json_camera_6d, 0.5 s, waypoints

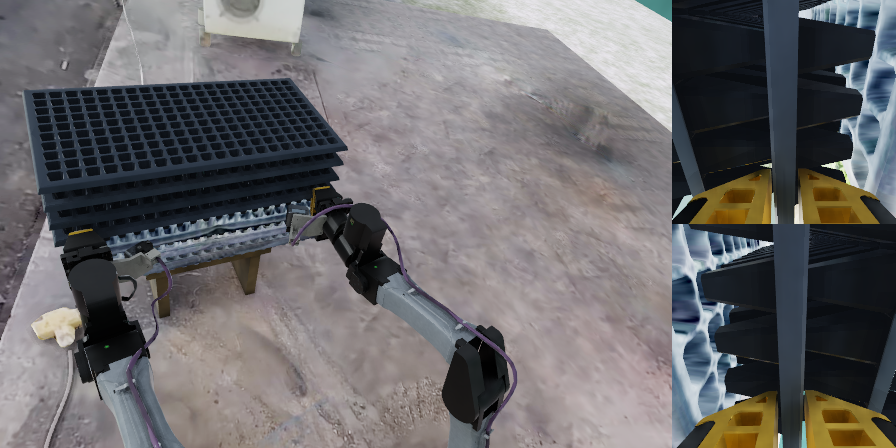R -42 -63 956, -45 -69 57, 22 -71 -67, 9. L -423 25 742, -49 -68 55, -22 71 67, 9. Camera 978, 22 -70 -68
{"right": {"position": [-0.042, -0.063, 0.956], "rotation": [-0.864, 0.181, -0.469, 0.218, -0.705, -0.675], "gripper": 0.009}, "left": {"position": [-0.423, 0.025, 0.742], "rotation": [0.845, -0.210, 0.492, -0.218, 0.705, 0.675], "gripper": 0.009}}

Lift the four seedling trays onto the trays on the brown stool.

{"right": {"position": [-0.047, -0.045, 0.976], "rotation": [-0.861, 0.198, -0.468, 0.209, -0.702, -0.681], "gripper": 0.000}, "left": {"position": [-0.427, 0.033, 0.763], "rotation": [0.862, -0.188, 0.471, -0.214, 0.707, 0.674], "gripper": 0.000}}
